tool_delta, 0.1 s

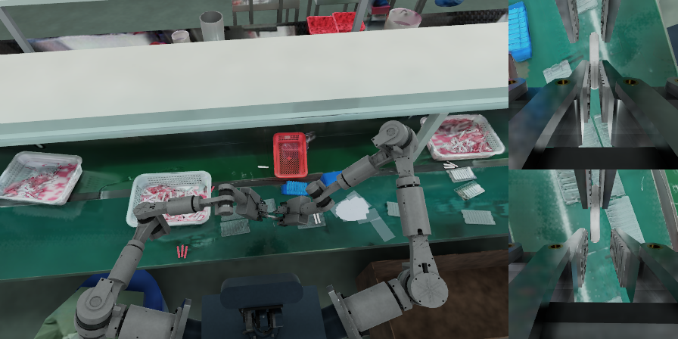R 76 1147 555, -44 85 30, 17 -25 95, 20. L 26 1142 558, 39 90 16, -18 25 -95, 7. Camera 1295, -1 83 56, 100 1 0

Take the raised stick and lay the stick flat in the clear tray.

R503499501500500500501 L500500500500500500496
